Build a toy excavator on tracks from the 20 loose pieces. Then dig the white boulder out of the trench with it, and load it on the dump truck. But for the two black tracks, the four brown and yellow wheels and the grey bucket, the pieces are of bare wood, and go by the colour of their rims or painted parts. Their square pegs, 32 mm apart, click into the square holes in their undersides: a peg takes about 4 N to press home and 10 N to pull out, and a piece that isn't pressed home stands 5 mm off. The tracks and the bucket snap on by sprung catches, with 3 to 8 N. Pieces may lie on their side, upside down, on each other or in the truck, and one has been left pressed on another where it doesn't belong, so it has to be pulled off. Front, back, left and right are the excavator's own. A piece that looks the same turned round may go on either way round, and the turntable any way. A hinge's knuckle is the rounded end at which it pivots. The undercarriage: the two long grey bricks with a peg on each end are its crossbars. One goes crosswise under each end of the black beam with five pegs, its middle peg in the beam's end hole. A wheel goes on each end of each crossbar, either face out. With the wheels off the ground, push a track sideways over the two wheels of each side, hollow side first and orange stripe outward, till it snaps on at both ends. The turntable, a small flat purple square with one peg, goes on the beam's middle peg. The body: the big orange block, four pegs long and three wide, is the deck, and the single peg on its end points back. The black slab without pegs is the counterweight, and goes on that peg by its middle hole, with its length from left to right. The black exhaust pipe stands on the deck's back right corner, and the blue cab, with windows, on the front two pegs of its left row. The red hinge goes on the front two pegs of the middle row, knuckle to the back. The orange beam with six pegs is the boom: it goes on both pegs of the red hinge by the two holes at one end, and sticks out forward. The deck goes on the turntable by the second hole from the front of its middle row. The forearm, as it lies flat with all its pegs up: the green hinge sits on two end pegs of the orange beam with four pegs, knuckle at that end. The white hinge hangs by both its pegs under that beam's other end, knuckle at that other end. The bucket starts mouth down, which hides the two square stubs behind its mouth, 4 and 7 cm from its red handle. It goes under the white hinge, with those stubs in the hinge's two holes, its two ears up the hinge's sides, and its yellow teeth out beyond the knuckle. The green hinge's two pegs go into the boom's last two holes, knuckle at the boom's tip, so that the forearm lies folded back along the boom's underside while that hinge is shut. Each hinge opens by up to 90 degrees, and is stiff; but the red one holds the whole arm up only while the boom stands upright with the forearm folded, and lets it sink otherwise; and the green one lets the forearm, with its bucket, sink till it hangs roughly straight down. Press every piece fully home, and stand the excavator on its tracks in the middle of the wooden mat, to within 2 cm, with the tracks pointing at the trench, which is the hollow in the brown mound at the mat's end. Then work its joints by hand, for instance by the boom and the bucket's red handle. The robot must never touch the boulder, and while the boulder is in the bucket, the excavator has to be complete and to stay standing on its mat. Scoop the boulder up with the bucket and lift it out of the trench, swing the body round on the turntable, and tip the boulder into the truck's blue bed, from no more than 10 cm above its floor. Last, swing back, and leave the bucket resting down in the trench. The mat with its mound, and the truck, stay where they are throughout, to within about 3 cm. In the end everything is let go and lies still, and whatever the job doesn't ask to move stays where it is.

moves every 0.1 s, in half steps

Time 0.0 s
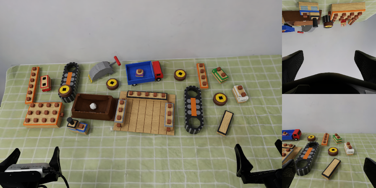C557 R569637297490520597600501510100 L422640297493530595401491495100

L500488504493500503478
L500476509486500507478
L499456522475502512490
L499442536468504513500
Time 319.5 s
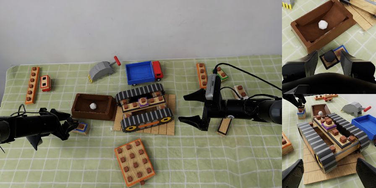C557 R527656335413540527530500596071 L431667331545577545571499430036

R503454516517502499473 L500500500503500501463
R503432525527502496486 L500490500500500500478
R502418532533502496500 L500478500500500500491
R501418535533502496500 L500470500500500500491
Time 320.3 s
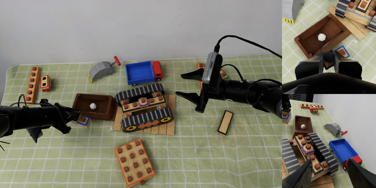C557 R522633345419537545534468588051 L437656334547576546567504426016

R454416557532534483500 L597390523520524500490
R450414550528540485500 L601390517520524500490
R453416533521542488500 L606398506521524497490
R458418519515542491500 L612404499522524494490
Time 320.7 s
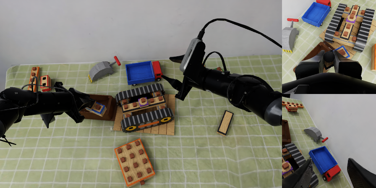C557 R513621351433536565546452575051 L455641337554570547556511418016

R469434504506538493500 L604420491521522493490
R478448490502532495500 L592434490520520491490
R483458483498528496500 L583442490520516491490
R490470489497520499500 L556452496516510492490
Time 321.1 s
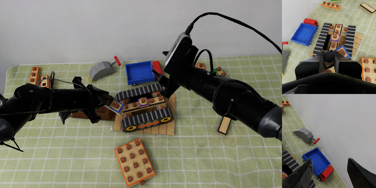C557 R508614349445538574554448566051 L470634334562565544546514413016

R493476481496518500500 L557458493518510492490
R490478469491518500500 L566464489518512492490
R489476459488522499500 L580466482519516489490
R492478468492516497500 L557474485514512491490
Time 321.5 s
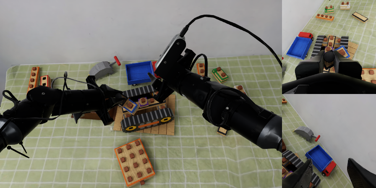C557 R505612344452542577560451564051 L481631331568559543540519410016

R495488456487516495500 L553480482514510491490
R495496438482516495500 L557486476512510492490
R495500432480516494500 L559488475513510494490
R498508426479512492500 L547488478511508495490
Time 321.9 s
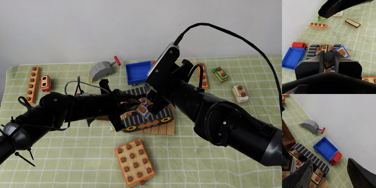C557 R504612334460551576563455564051 L491631327573555541535522409016

R502514424479512492500 L536488483509506496490
R507520420476512491500 L533490485509504496490
R508514446484510494500 L520490491507502497490
R510532460487508495500 L510490498
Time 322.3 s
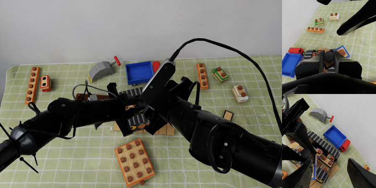C557 R503615322465561571563459566051 L495631324574553541533525409016

R508544470489506496500 L503488501
R509554472491504495500 L501488502
R508546474495504494500 L501488502
R506528484 L501488502
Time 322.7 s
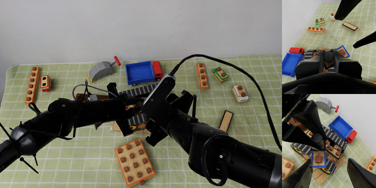C557 R504624318467565569564462567051 L495631325574553542533525409016

R505520491 L501488502
R505522497501500497500 L501488502
R505522497 L500490500
R501520497 L500492500
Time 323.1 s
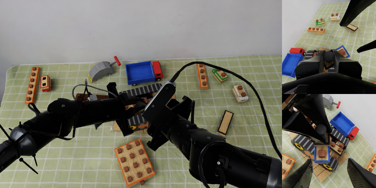C557 R505627316469566568564461566051 L495630325574553542533526409016

R497516499 L501494502
R497514499500498500500 L501496502
R497516499
R497516499
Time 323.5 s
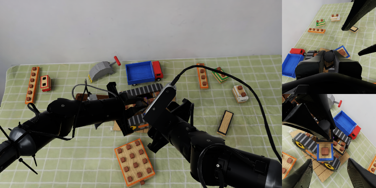C557 R505630316468566568564462567051 L495630325574552542533526409016

R496512500
R496508502
R496506502
R496506502
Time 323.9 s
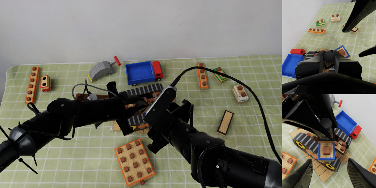C557 R505630316467566568564462567051 L495630325574552542533526409016

R496506502
R496506502
R498504501
hold
hold
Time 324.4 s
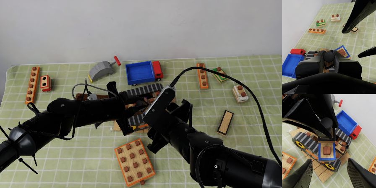C557 R505631316468566568563462567051 L495630325574552542533526409016

hold
R492514511499500503500
R485526520
R485530525498500505500
R491522519
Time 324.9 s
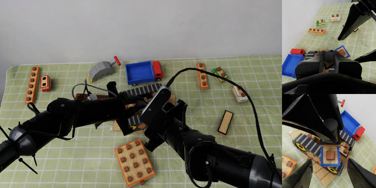C557 R503635319467566567564463568051 L495630325574552542533526409016

R493516519
R495514518
R495512518
R496510515
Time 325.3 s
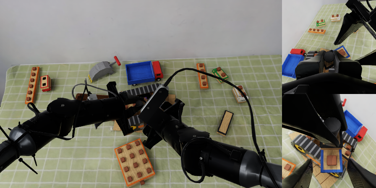C557 R502637321466566567564464568051 L495630325574552542533526409016

R496506515
R496504515
R496502515
R496500515
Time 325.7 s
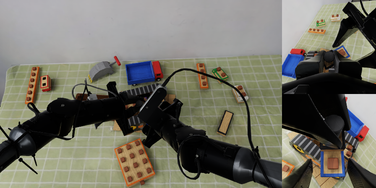C557 R501640322466567567563464568051 L495630325574552542533526409016

R494496511
R495492509
R497490508
R499488507
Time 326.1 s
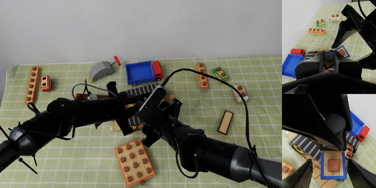C557 R501641323466567567563464568051 L495630325574552542533526409016

R499488507
R498492505
R499494503
hold
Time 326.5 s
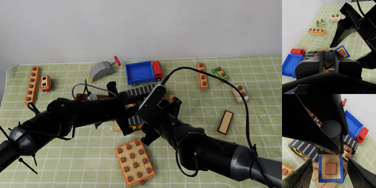C557 R500640324466566567564464568051 L495630325574552542533526409016

hold
hold
hold
R502500499501500502467
R502500499503500501467
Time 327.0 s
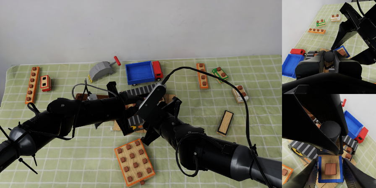C557 R500639324466566567564464568034 L495629325574552542533526409016

R502500499500500500482
R501502497500500500488
R501502497500500500488
R501502497500500500488
R513518499497504495490 L505482496502502495490
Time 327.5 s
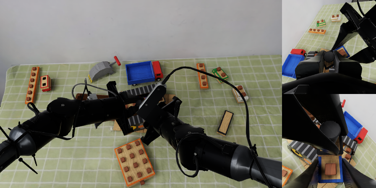C557 R500639324466565568564464567031 L495629325574552543533526410016

R525536497493508490490 L509460496505502491490
R539554497491512485490 L510442493507504488490
R549574497488514479490 L514422491512504483490
R563588497484518475490 L517408490515506480490
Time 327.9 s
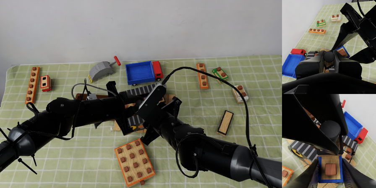C557 R500639324466565568565464567031 L495629325574552543534526410016

R574600498482520471490 L518394487516508477490
R587612497479524465490 L521380484519508474490
R599624496478526462490 L523366483520508471490
R599620496478526462490 L523370483520508471490
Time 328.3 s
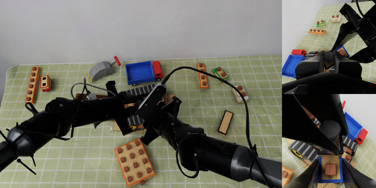C557 R500639324465564568565464567031 L495629325574552543533527410016

R597618495479526464490 L523372483518508472490
R598618496478526462490 L523372483518508472490
R598618496479526464490 L523372483518508472490
R599618496478526462490 L523372483518508472490
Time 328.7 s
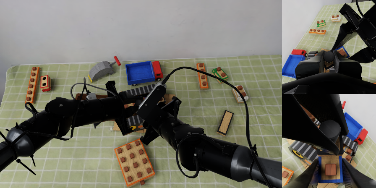C557 R500639324465564568565464567031 L495628325574552543533527410016

R599618496478526462490 L523372483518508472490
R599618496478526462490 L523372483518508472490
R599618496478526462490 L524372485518508472490
R599618496478526462490 L524372485518508472490
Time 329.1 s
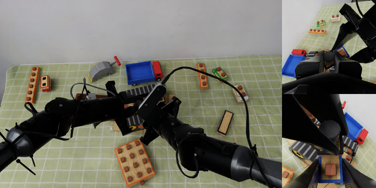C557 R500639324465564568565465567031 L495628325574552543533527410016

R599618496480526461490 L524372485518508472490
R599618496480526461490 L524372485518508472490
R600618497478526462490 L524372485518508472490
R600618497480526461490 L524372485518508472490
R500500500500500500490 L500500500500500500490
hold
R509522500497502493490 L504484498
R511524499495502494490 L503484501
R528548498491508486490 L511460499504502489490
R547572496487512477490 L517438499508502483490
R549574497486512475490 L519436498508502483490
R568596495484516470490 L520412495512504479490
R588618494479522464490 L523386492514506474490
R589618496479524464490 L524384489516506473490
R607630492476526458490 L525362486519506469490
R605628493476526458490 L525364486519508469490
R605626493476526458490 L525368486519506469490
R605626493476526458490 L525368486520506471490
R605626493476526458490 L525368486520508471490
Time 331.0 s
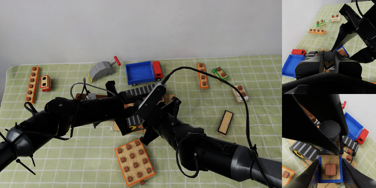C557 R500639324464565568565465568031 L495628325574552542533527409016

R605626493478526457490 L525368486520506471490
R605626493478526457490 L525368486520506471490
R605626493476526458490 L525368486520506471490
R605626493476526458490 L525368486520506471490
R605626493478526457490 L525368486520506471490
R605626493478526457490 L525368486520506471490
R605626493476526458490 L525368486520506471490
R605626493477526460490 L525368486520506471490
R605626493478526457490 L525368486520506471490
R500500500500500500490 L500500500500500500490
hold
R509520500497502495490 L504482500
R511524499495502494490 L503482501
R530548499491508485490 L508458498507502490490
R549572497487512477490 L514434498508502485490
R565594496484516470490 L520414495512504479490
R569598496483518468490 L521410497512504479490
R586614495480522463490 L523386492517506475490
R608632494477526456490 L525362486521506468490
R607626492478526457490 L525366486521506470490
R605624493478526457490 L525368486520506471490
R605624493478526457490 L525368486520506471490
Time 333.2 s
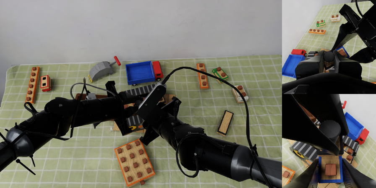C557 R501641324467567567565465567031 L495626324576550542532528410016

R605624493478526457490 L525370486520506471490
R602626488476524458490 L519370489520504471490
R547546496492512482490 L509448491505504487490
R540534497493510486490 L507458488504504489490
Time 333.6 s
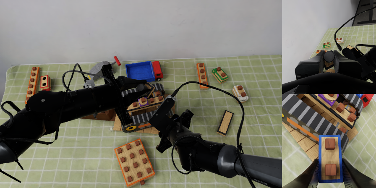C557 R515659322489578561565460564031 L499606323583533545535532412016

R556550492490514478490 L506446484507506488490
R562554491489516476490 L504450485508504489490
R581570484485520472490 L504442480509506487490
R601584479481522465490 L503438479509506487490
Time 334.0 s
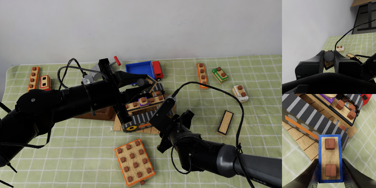C557 R516660322491579561565458564031 L499596320586524544535534413016

R603584479481522465490 L502446481508504489490
R598576478482522466490 L499468489506502493490
R577562482485518474490 L500492496
R510504498499504498490 L499532507492498506490
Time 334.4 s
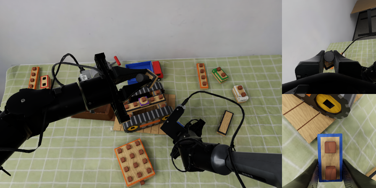C557 R530672319510584553564454561031 L499589318588519544536536414016

R460464514509492515490 L494566516487496515490
R440450519513486523490 L493590523482494519490
R439448520515486522490 L492592526482494519490
R440448517515486522490 L490588522484494518490
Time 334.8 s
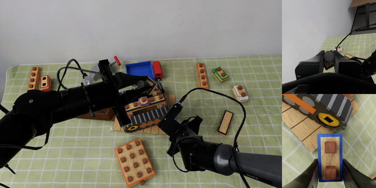C557 R525668320502582557565456562031 L499598319586527543534533412016

R444450513512488521490 L489580518486494518490
R449450513511488519490 L489576518488494517490
R452454511510490517490 L489568518488494517490
R458460509509490514490 L490562516489494514490
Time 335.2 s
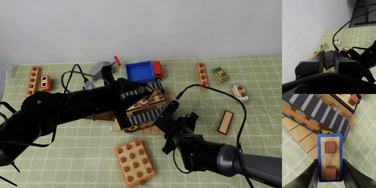C557 R520663322494580560565458563031 L499605320584534542532531411016

R462464509508490512490 L489554514491494513490
R466466507508490512490 L491552513493494512490
R468466506508492512490 L491548513493494512490
R468468506508492512490 L490548511492496511490
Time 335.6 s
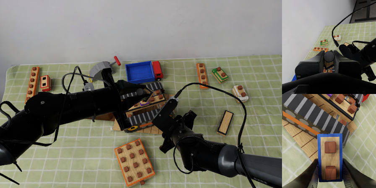C557 R518661322491579561565459563031 L498608321582537543533530411016

R468468506508492512490 L492548511492496511490
R470468507507492510490 L493544508493496510490
R474472506507494510490 L493538508495496509490
R476476505506494508490 L493534510494496507490
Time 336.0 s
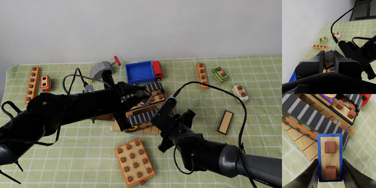C557 R516659323489578562565459564031 L497611321581539543533529410016

R478478504505494506490 L494530507494498507490
R480478505505496506490 L494530507494498507490
R482480504505496506490 L494528507496498506490
R484482503503496505490 L495524504497498504490
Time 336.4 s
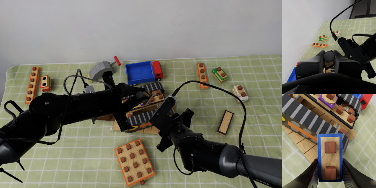C557 R515658323487577563565459564031 L497613321580541543533529410016

R490488502 L497516504
R494494501 L499506503
hold
hold
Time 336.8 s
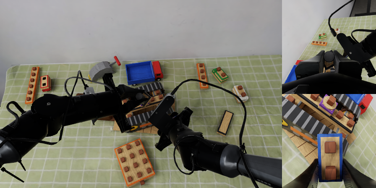C557 R514657323485576563565459564031 L497615322580542543533528410016

hold
hold
hold
hold
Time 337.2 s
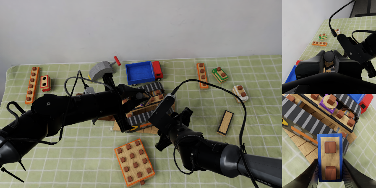C557 R514657323485576563565460564031 L497615322580542543533528410016

R508508507500502500490
R514518516500506500490
R534508526498514496490
R557498537495524494490
R572488537487530491490
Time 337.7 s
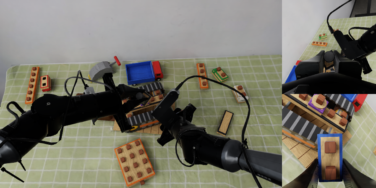C557 R517656327489577563570461560031 L497615322580542543533528410016

R585480535481536491490
R567488520483526492490
R560492510479524497490
R559496503471524500490
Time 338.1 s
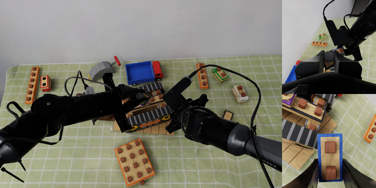C557 R527653331499583556578466553031 L497615322580542543533528410016

R560508501466524507490
R556522498463522511490
R548544500465522514490
R544562504466520518490
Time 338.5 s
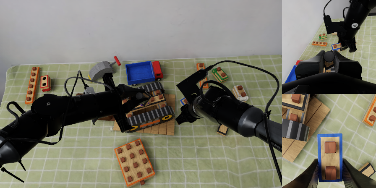C557 R536656332499592540587481546031 L497615322580542543533528410016

R544578508469522519490
R538578511475522518490
R529568511483518517490
R523560507488514512490
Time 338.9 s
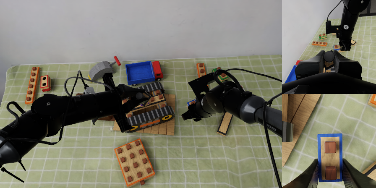C557 R541665334493596529593495537031 L497615322580542543533528410016

R519554502490510507490
R517550499493508503490
R514544496493506503490
R511536495495504503490
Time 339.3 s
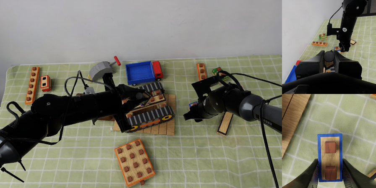C557 R543671335491596527594499534031 L497615322580542543533528410016

R508534494496504500490
R508534494
R507536492
R507536492
